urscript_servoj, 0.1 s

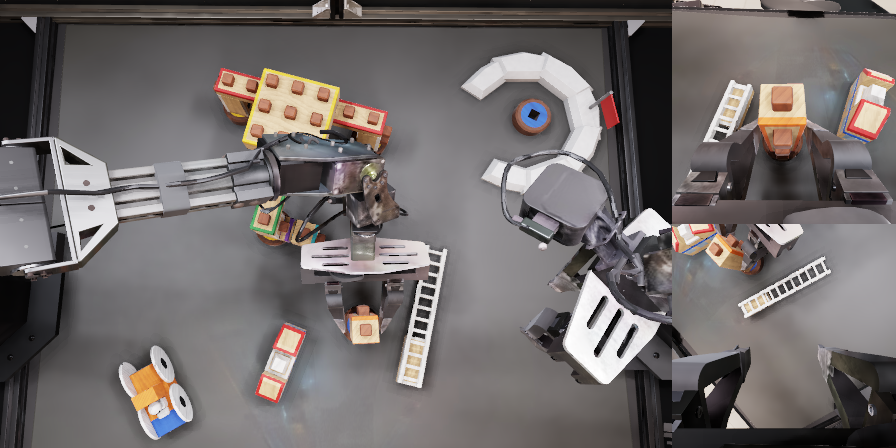R joints -3 -26 29 5 72 39, -8 -199 231, -8 29 -95, 73 -64 -26, 55. L joints 16 43 -16 -45 79 -65, -30 -34 67, -72 -2 -69, -4 100 1, 40. Camera 3 0 712, 14 0 -99, 0 -100 0
servoj([-0.0552, -0.4478, 0.5027, 0.0815, 1.2507, 0.6727]) # right
rq_move(5) # right
servoj([0.2725, 0.7496, -0.2781, -0.7826, 1.3872, -1.1283]) # left
rq_move(74) # left

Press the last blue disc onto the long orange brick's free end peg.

rq_move(0) # right
servoj([0.2807, 0.7432, -0.2826, -0.7819, 1.3879, -1.1298]) # left
rq_move(71) # left
